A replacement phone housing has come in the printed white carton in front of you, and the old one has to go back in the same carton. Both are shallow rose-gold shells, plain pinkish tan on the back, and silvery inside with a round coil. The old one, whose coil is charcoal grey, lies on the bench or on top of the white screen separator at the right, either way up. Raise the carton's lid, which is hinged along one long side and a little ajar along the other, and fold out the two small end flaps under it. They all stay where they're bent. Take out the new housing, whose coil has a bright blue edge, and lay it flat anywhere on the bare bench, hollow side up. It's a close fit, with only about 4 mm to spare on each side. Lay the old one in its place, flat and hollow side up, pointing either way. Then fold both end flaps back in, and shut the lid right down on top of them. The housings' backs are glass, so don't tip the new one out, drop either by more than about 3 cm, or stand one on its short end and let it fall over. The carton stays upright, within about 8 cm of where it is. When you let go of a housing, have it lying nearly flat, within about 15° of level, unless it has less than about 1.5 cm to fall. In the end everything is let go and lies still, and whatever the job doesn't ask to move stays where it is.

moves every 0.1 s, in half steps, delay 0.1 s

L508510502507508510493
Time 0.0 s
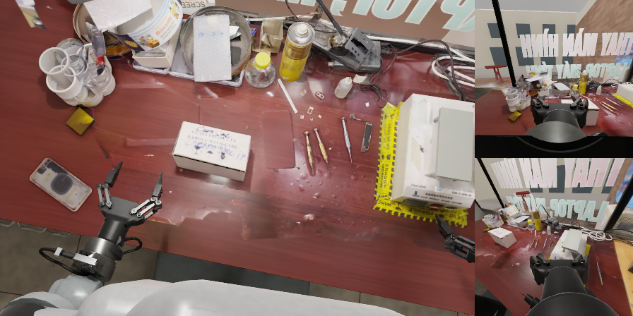C575 R611715283478558578596501527090e562695164 L448712304525526593597500474090e407660154

L516520503515516523493
L518528503517520525487e448514532
L518528503517520525491e446514535
L520530503517520527487
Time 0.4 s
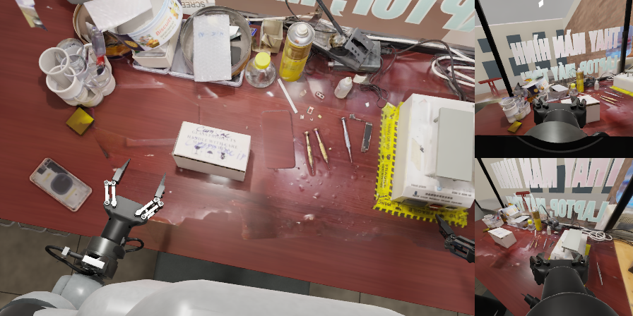C575 R611715283478558578596501527090e562695164 L451715305532520593592517465079e402662158

L520528503515520525491
L518528503515520525487
L518526503517520525491
L516528503517520525486
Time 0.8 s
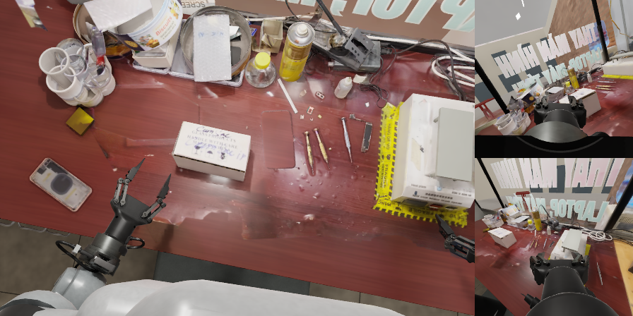C575 R611715283478558578596501527090e562695164 L455720306542516589580539455064e396666163

L516528503517520525490
L516528505517518525487
L518528505517518525491
L518526505517520525487
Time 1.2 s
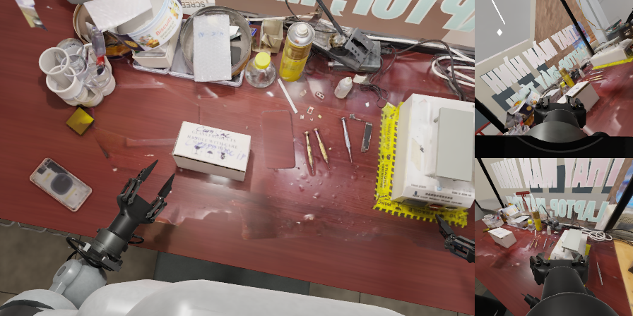C575 R611715283478558578596501527090e562695164 L458725306551514585564559451049e393670169

L518526503517520525491
L516526503517520525487
L518526503517520525491
L516526505519520527487
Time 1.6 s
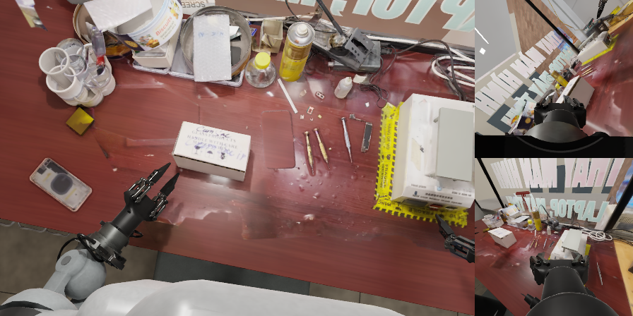C575 R611715283478558578596501527090e562695164 L462730307561514578544576452034e390674174

L518526505517520525491
L518526505517518525486
L518524505517518525490
L516522503515518523488
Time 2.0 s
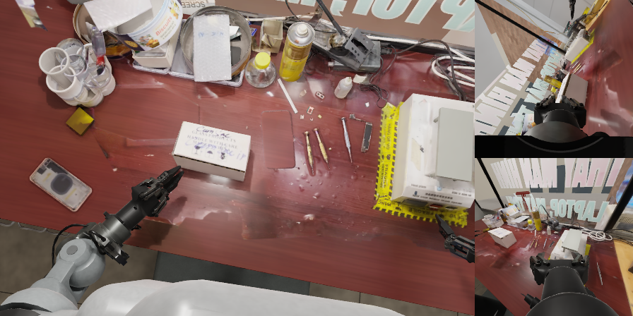C575 R611715283478558578596501527090e562695164 L466735308568517571522588458019e388678180

L512518503513516519492
L512516503511512515500
L506510502506508508500
L506508502504506508492e485500517
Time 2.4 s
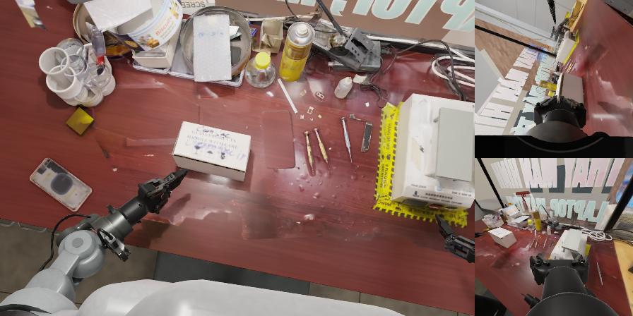C575 R611715283478558578596501527090e562695164 L469738308573520566507593465008e386680185

L508512500507508512493
L510512500509510512500
L508514502507510512500
L504508502506506508500
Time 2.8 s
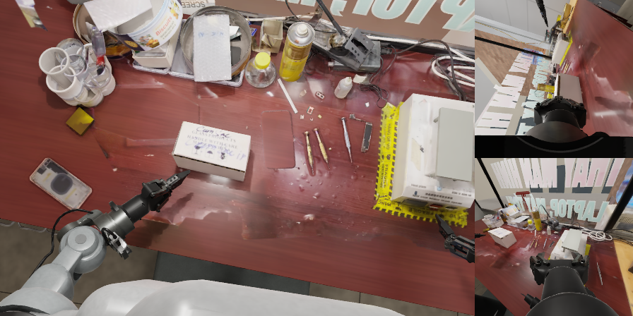C575 R611715283478558578596501527090e562695164 L470741308575522562497595470000e384680188

hold
hold
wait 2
L497504512
L497506524
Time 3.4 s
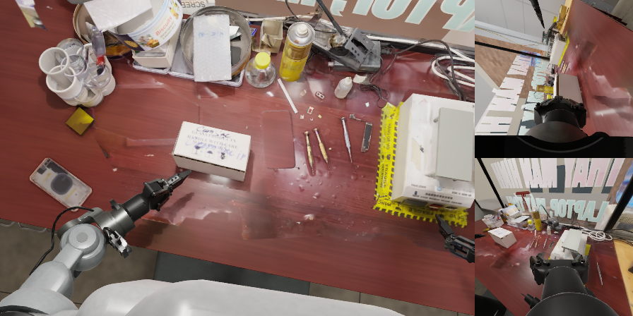C575 R611715283478558578596501527090e562695164 L471741309575523561494596471000e383681190

L499504528
L501504524
L503502522
L505500522
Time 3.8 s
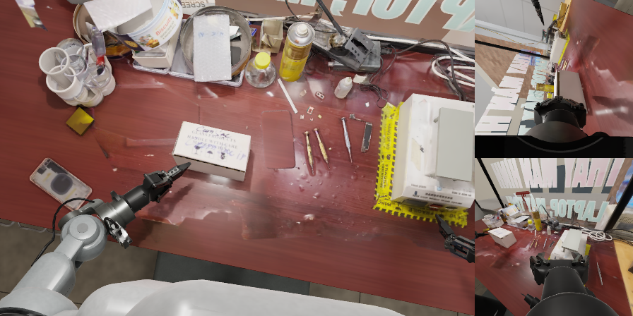C575 R611715283478558578596501527090e562695164 L470742314575523561494596472000e384683193

L505488516
L506478510
L507462518488502501500e479490519
L509452526476502503500e470490533
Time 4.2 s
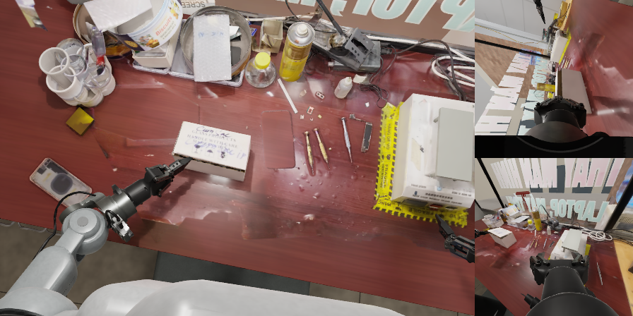C575 R611715283478558578596501527090e562695164 L471741317575525561494595468000e383684196

L514440539472504505500
L518446539468504506500
L518448545470504507500
L520454547468504504500
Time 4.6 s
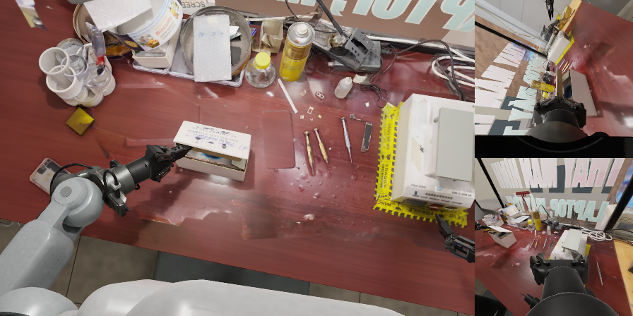C575 R611715283478558578596501527090e562695164 L473733323575543551489583446000e378684207

L520464549466504504500
L518472551468504504500
L515484553466504504500
L517490555466502504500
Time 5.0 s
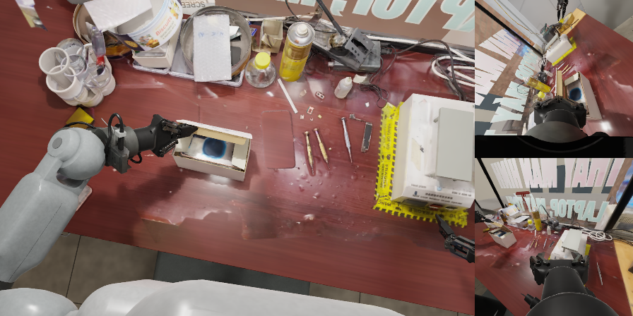C575 R611715283478558578596501527090e562695164 L477727332574557535485566426000e379689227

L519498559466502504500
L519506557464502504500
L514512549470500503500
L512512537476500501500
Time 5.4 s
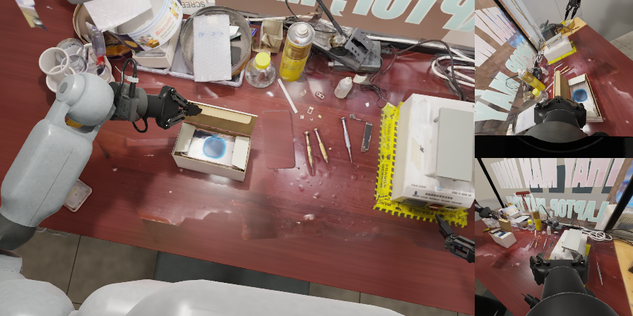C575 R611715283478558578596501527090e562695164 L480728342573566518481544412000e386692249

L509520488476500501500
L504522450476500501500e480482505
L503520448482502501500e470478499
L500520450482502503500
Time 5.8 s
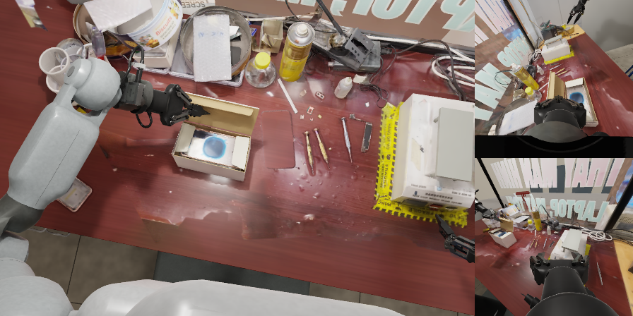C575 R611715283478558578596501527090e562695164 L481732339572569506481528406000e388691256

L509518444478502501500
L507522442478502501500
L504516462486502501500e480480505
L511516475488502501500e483478515
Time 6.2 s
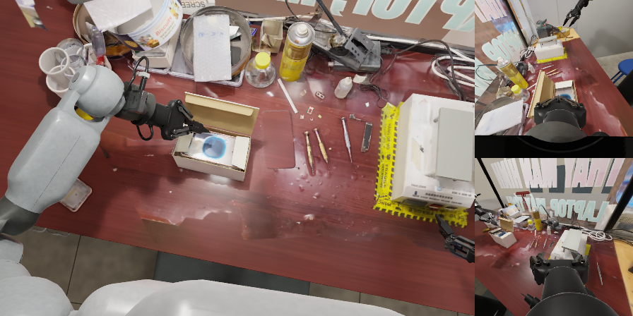C575 R611715283478558578596501527090e562695164 L482735328572570496480514403000e386689255

L513520483488500503500
L517520485490500502500
L515514487492500502500
L510510491492500502500e495488518
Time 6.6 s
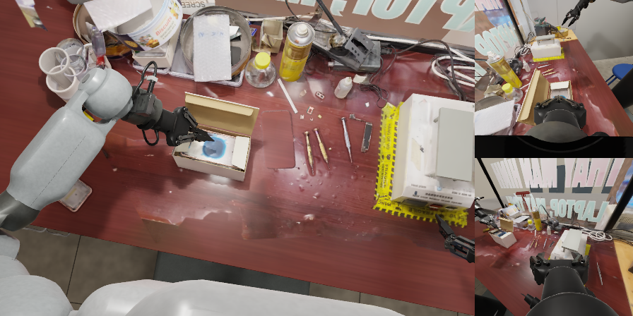C575 R611715283478558578596501527090e562695164 L484739325570570490480507402000e385687257

L512510491494502500500e491484520
L504512492494500502500
L506510490494500502500
L510508493494500502500
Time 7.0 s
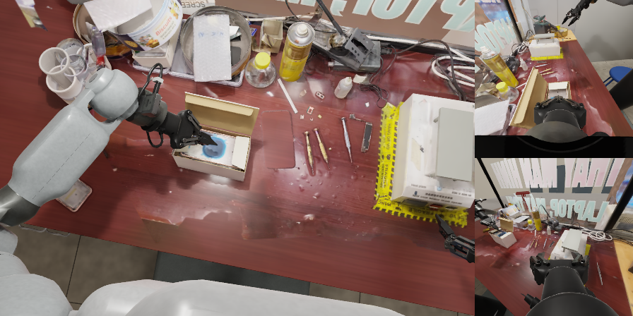C575 R611715283478558578596501527090e562695164 L486741323570571487480502402000e384686260

L510506494e497490514
L504502498e492488510
hold
hold
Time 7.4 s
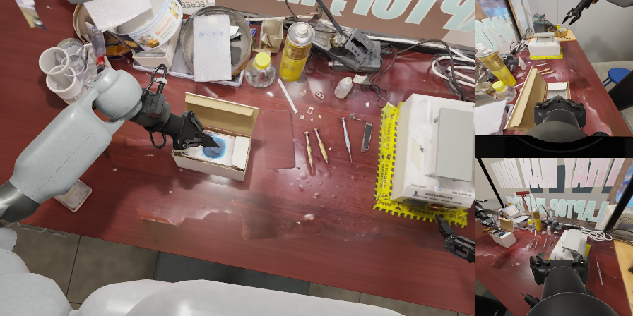C575 R611715283478558578596501527090e562695164 L487742322569571486480499402000e384685262

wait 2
L516516499500502498500
L532532500502506498500
L538534496
L532526498
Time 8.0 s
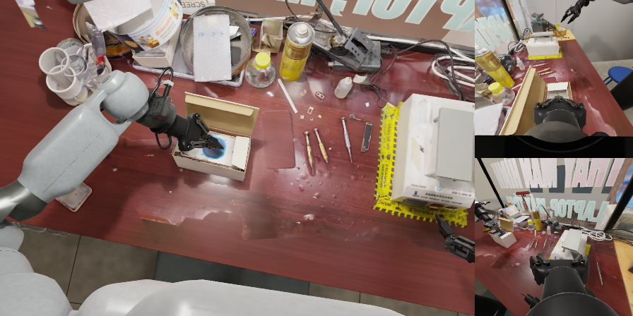C575 R611715283478558578596501527090e562695164 L491746322569570485478500402000e387686263

L528514497e511502515
L528504493e509498514
L518492495
L512484497
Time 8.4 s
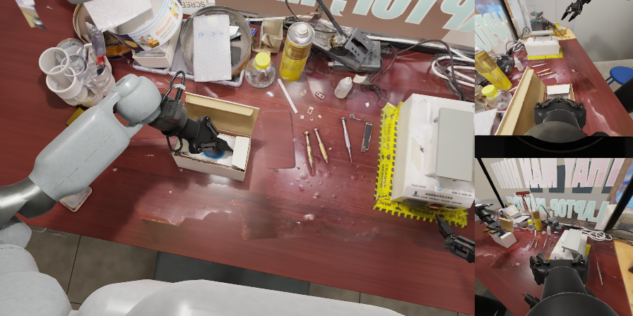C575 R611715283478558578596501527090e562695164 L496749321569570484478500402000e389687265

L516470497
L520460495
L528458493
L534466494
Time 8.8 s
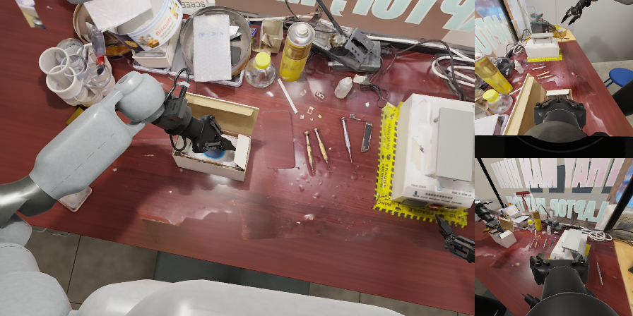C575 R611715283478558578596501527090e562695164 L499744321569571484478500402000e390687266

L543480490
L543492488e517502519
L530496491e511498517
L496474500500502500514
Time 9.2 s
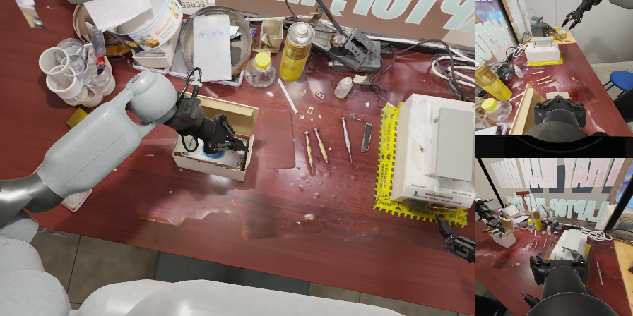C575 R611715283478558578596501527090e562695164 L506740319569570485478500402000e392687268

L474452507500502500513
L477464511502500500511
L494486506
L502498496
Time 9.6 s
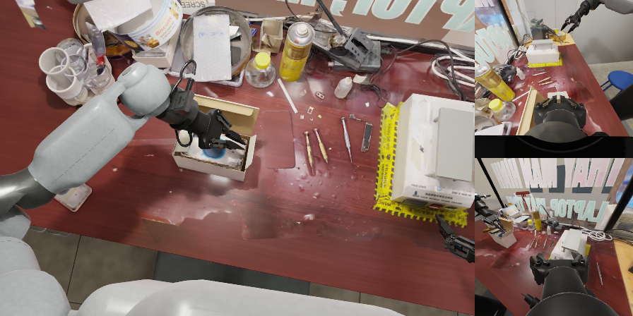C575 R611715283478558578596501527090e562695164 L503734320569570484477501403013e389684269

hold
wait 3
R501482514490500498500 L470498501500502502500
R505462526478500493500 L440496501502504506500
R504446536477498489500e672334420 L426498504504506508500
